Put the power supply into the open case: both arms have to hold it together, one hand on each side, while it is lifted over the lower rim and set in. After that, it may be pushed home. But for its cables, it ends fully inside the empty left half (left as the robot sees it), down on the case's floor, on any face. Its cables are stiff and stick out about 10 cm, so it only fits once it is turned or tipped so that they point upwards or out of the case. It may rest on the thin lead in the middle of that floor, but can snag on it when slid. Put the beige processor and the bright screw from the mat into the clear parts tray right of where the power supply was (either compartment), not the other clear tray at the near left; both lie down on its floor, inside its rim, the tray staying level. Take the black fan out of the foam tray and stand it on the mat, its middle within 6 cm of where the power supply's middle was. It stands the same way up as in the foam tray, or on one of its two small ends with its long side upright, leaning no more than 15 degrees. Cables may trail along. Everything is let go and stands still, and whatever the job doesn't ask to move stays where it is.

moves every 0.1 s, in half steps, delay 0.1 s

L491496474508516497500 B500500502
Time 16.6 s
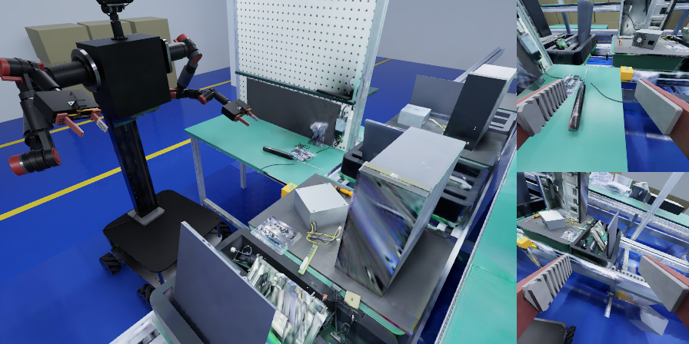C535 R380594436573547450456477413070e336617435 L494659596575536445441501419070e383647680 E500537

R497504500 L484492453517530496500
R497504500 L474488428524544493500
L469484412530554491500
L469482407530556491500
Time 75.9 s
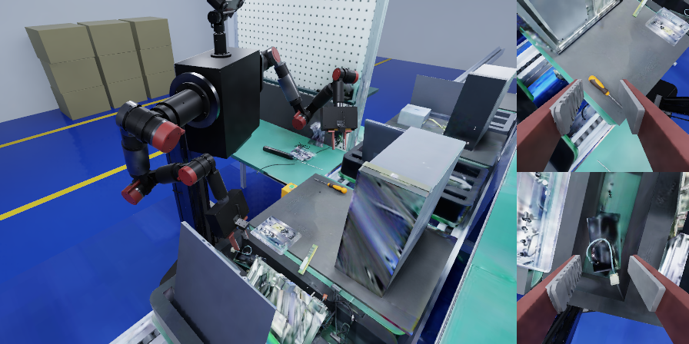C535 R487682405530594482450500413048e406643441 L583643495501583444400500498036e559638570 E500537

hold
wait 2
R512508493500498500507
R522518486500498500507
R526522485500498500507
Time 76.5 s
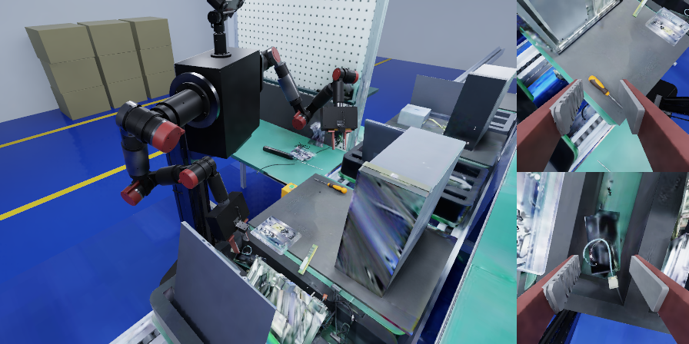C535 R488684404530594483450500413053e406644440 L583643495501583444400500499036e559638570 E500537

R524522485
R513522490
R504524498
R500524500
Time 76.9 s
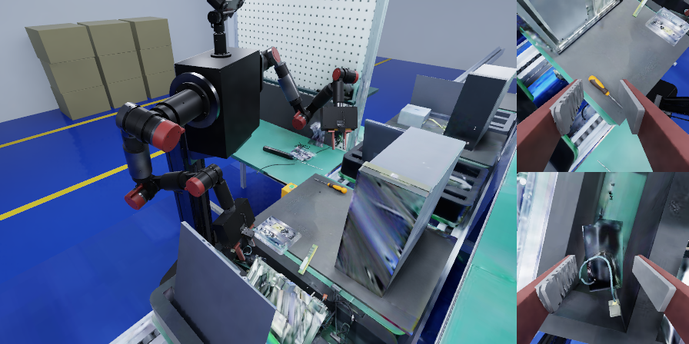C535 R492688402530594483451500413058e409646438 L583643495501583444400500499036e559638570 E500537

R500522500
R500518500500500500506
R500514500500500500506
R500514500500500500507
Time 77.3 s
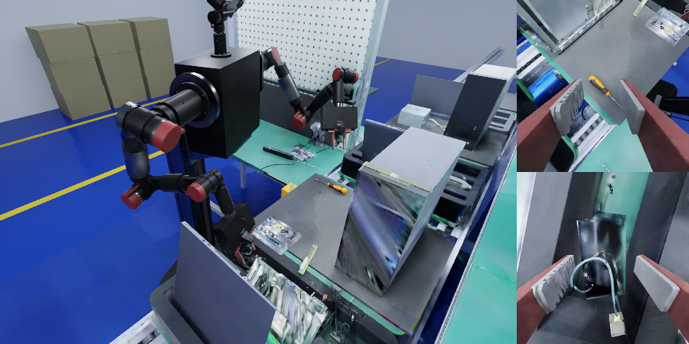C535 R492693401530594483451500413062e407645438 L583643495501583444400500499036e559638570 E500537

R501514502
R501518502
R500522500
R498524501
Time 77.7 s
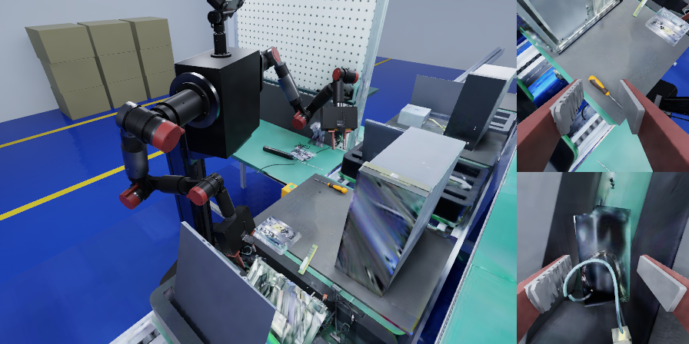C535 R492696402530594483451500413068e406645437 L583643495501583444400500499036e559638570 E500537

R498524501
R500514500500500500474
R499504498500500500474
R500500500500500500483
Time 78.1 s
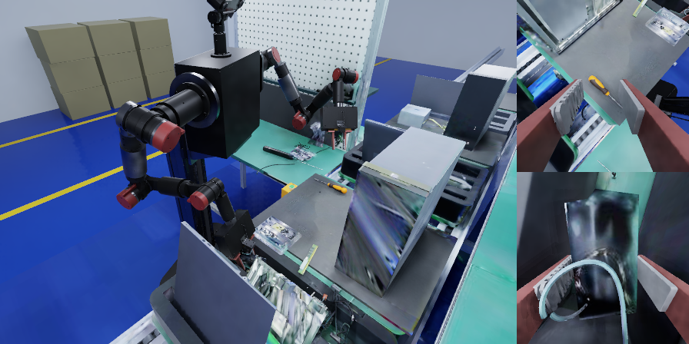C535 R492700402530594483451500413058e404645437 L583643495501583444400500499036e559638570 E500537

R500500500500500500486
R500500500500500500486
R500500500500500500486
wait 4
R500482500
R500464500
R500446500
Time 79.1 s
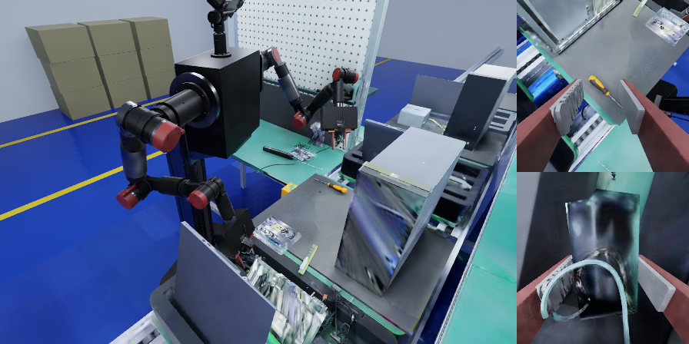C535 R492698402530594483451500413057e405645437 L583643495501583444400500499036e559638570 E500537

R500436500
R502410499
R502386499
R504374500
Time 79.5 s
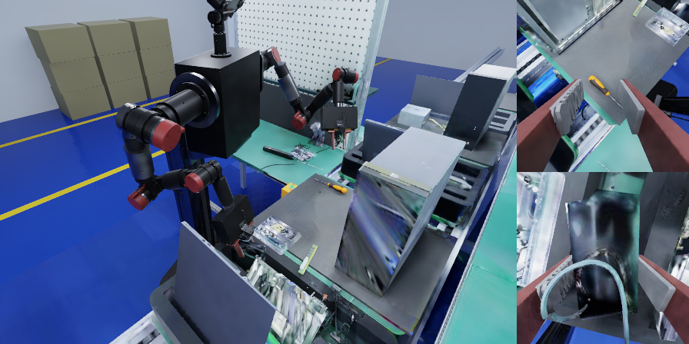C535 R492681402530594483452499412057e416647438 L583643495501583444400500499036e559638570 E500537

R504372500
R548414527501492497490
R592456554503482497490e614490498
R606484566502476499490e574486506
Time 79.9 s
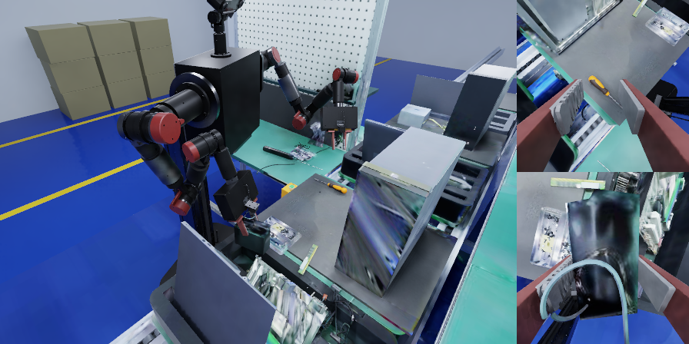C535 R498660406531594485456500410057e444649438 L583643495501583444400500499036e559638570 E500537

R610496566499476498490
R609500569499476498490
R609500569500476500490
R609502569500476500490
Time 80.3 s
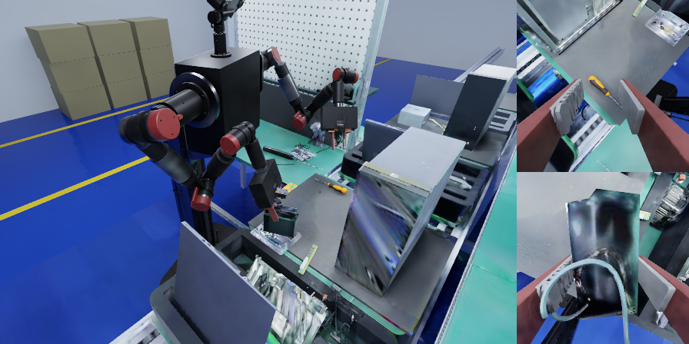C535 R521660420533594490472500404057e457646440 L583643495501583444400500499036e559638570 E500537

R609500569500476500490e562478491
R609500569500474500490e565478485
R610500566499474498490
R603506563499476498490
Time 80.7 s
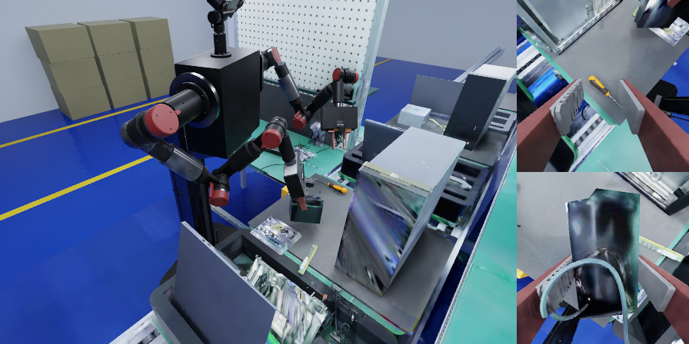C535 R541660432533594496488500401057e468641440 L583643495501583444400500499036e559638570 E500537

R594510558500478500490
R557532537502488499490e526496474
R524554516e496520469
R504552500
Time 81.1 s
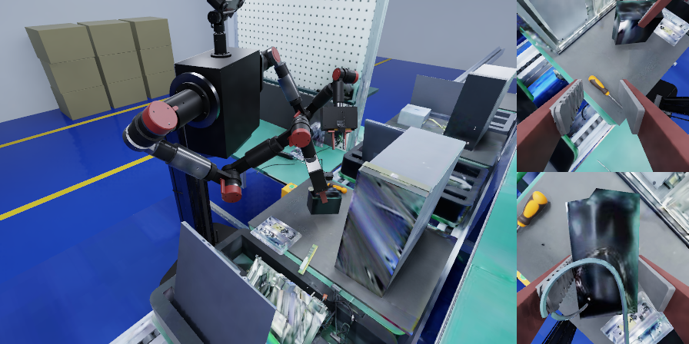C535 R560665445535594502503501400057e478636438 L583643495501583444400500498036e559638570 E500537

R500536500
R500524500
R500516500
R500508500e501506487
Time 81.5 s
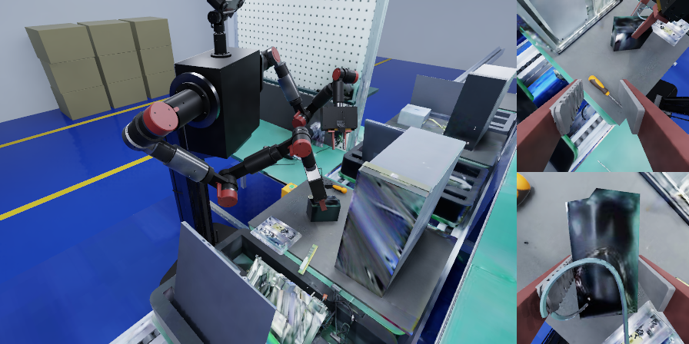C535 R560672445535594501503501400057e475639436 L583643495501583444400500498036e559638570 E500537

Re503504486
hold
hold
hold
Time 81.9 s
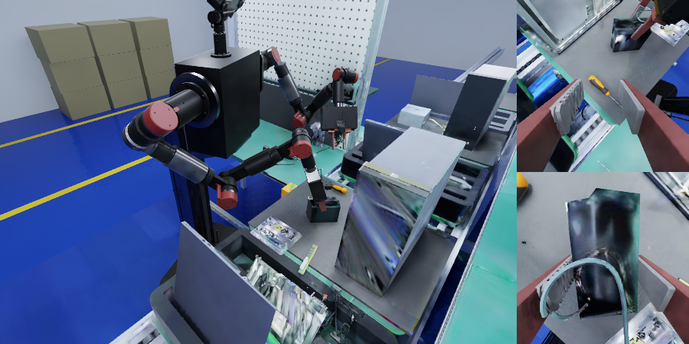C535 R560673445535594502503501400057e475640435 L583643495501583444400500498036e559638570 E500537

R500504500500500500514
R500506500500500500513
R500504500500500500510
hold
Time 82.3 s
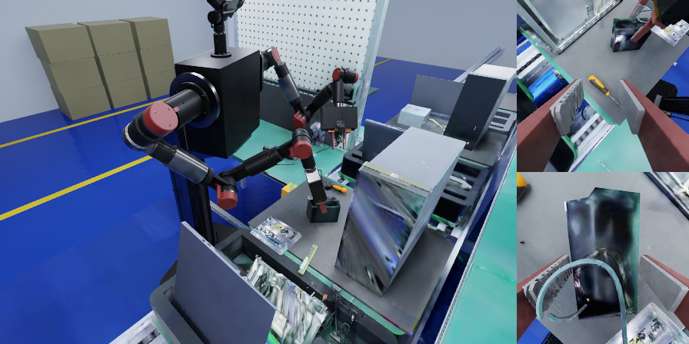C535 R560673445535594502503501400069e475640435 L583643495501583444400500498036e559638570 E500537

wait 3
R498498501
R497494499
R488470498
R480444500
R471428497e522490491
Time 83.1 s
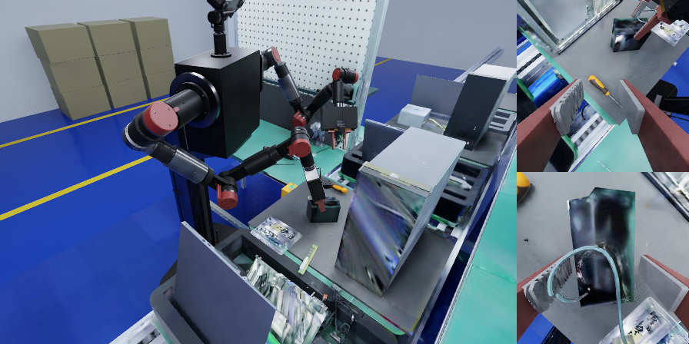C535 R559672445534594502502501400069e475640435 L583643495501583444400500498036e559638570 E500537

R461420495e527490487
R435430480
R411444468
R397458461
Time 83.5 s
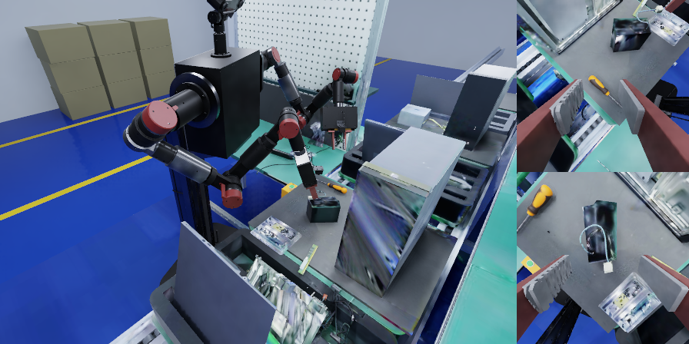C535 R547654442535594502503501400069e478639433 L583643495501583444400500498036e559638570 E500537

R395462457
R418472465
R442480475
R471490488
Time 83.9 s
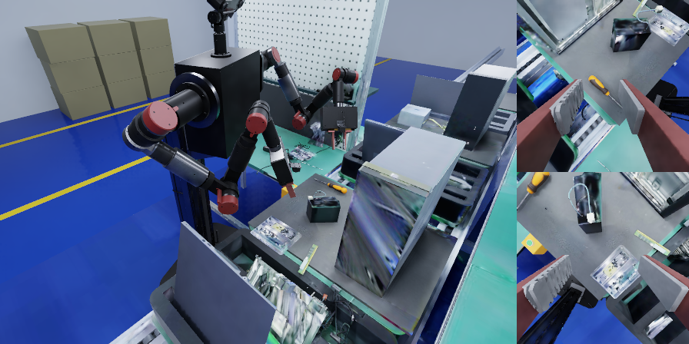C535 R528647435535594502503501400069e476641429 L583643495501583444400500498036e559638570 E500537

R494498496
hold
hold
hold
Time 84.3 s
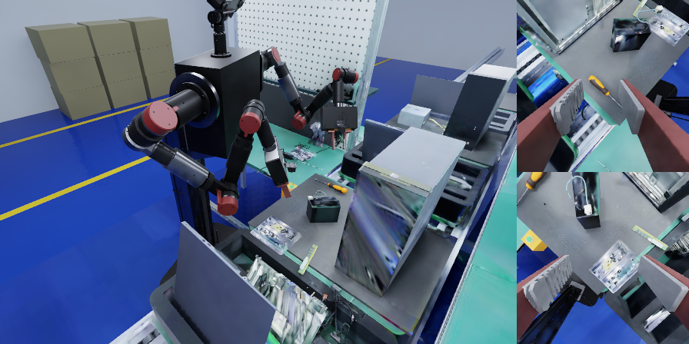C535 R525646434535594502503501400069e476642428 L583643495501583444400500499036e559638570 E500537

hold
hold
hold
hold
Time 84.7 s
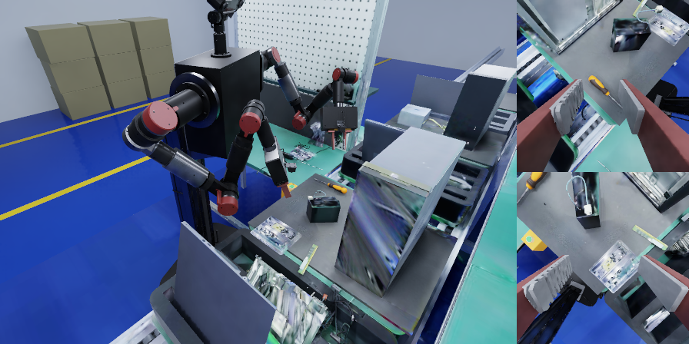C535 R525646434535594502503501400069e476642428 L583643495501583444400500499036e559638570 E500537

hold
hold
hold
hold
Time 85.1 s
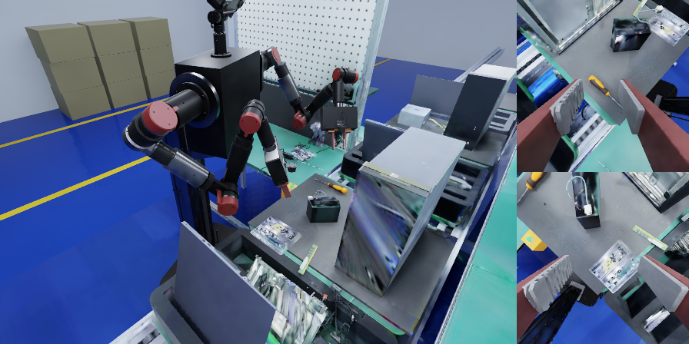C535 R525646434535594502503501400069e477642428 L583643495501583444400500499036e559638570 E500537

hold
hold
hold
hold
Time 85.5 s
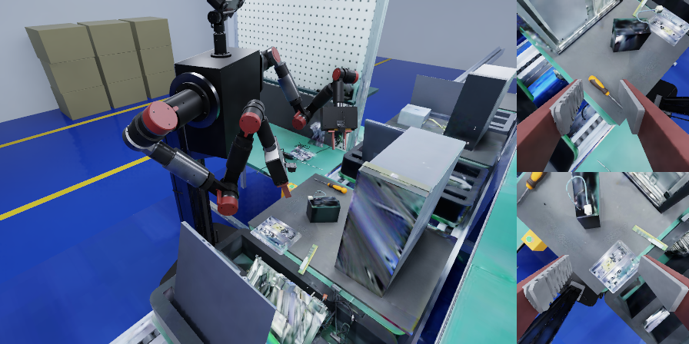C535 R525646434535594502503501400069e477642428 L583643495501583444400500499036e559638570 E500537

done
